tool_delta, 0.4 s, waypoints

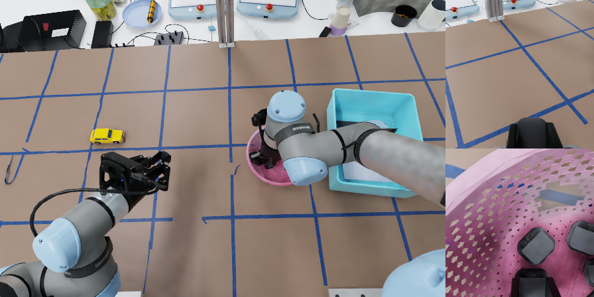R 111 780 309, 0 100 0, 97 0 23, 24. L -183 616 261, 37 54 76, 91 -3 -42, 25. Camera 806, -4 91 42, 100 5 0

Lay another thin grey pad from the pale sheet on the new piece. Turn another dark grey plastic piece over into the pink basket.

R501499483500500500513 L508532516497520501475
